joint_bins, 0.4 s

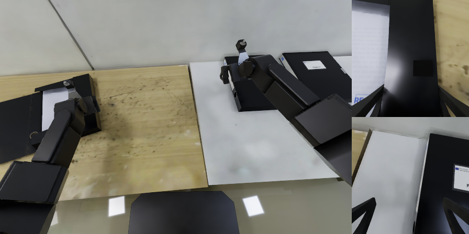R joints -36 25 38 -71 -39 -10 52, 701 -213 95, 60 14 -79, 24 -97 1, 99. L joints 12 -26 -9 78 27 24 -50, 590 407 28, 56 24 -79, 36 -93 -2, 72. Torso joints 60. Base. Camera 216 29 575, 50 0 -86, -2 -100 -1

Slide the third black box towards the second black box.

128 128 128 128 128 128 128 255 129 143 114 138 112 141 122 149 128 128 128 128
